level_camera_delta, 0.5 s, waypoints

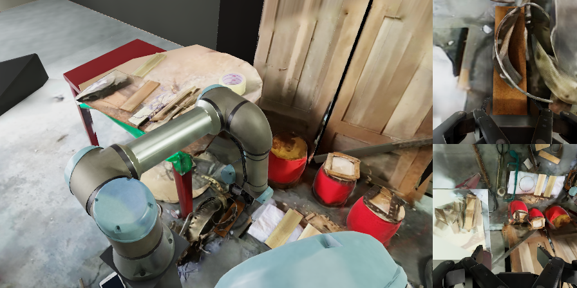R 601 279 178, 28 87 40, -81 -1 59, 88. L 112 1224 743, -13 97 -19, -83 0 55, 68. Camera 1243, 0 73 69, 100 0 0

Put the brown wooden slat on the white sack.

L499509499500500500499
